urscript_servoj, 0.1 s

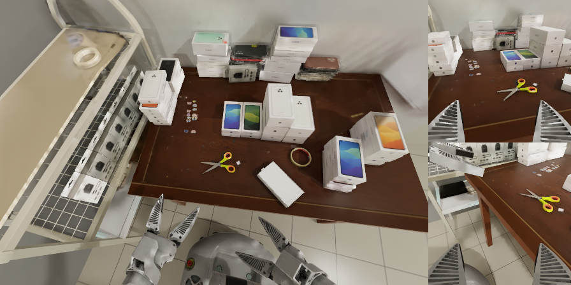R joints -55 -31 -27 -101 9 -52 52, 351 -4 98, 35 68 -64, 89 -46 0, 119. L joints 87 7 -5 -129 -3 60 -10, 398 244 144, 91 -9 -41, -11 -99 -2, 118. Base. Camera 360 75 756, 42 15 -90, 20 -98 -7
servoj([-0.9674, -0.5473, -0.4728, -1.7684, 0.1610, -0.9120, 0.9144]) # right
rq_move(2) # right
servoj([1.5162, 0.1261, -0.0809, -2.2474, -0.0515, 1.0519, -0.1708]) # left
rq_move(4) # left
set_base([0.000, 0.000, 0.0000])

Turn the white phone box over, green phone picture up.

rq_move(2) # left
set_base([0.010, -0.002, -0.0112])
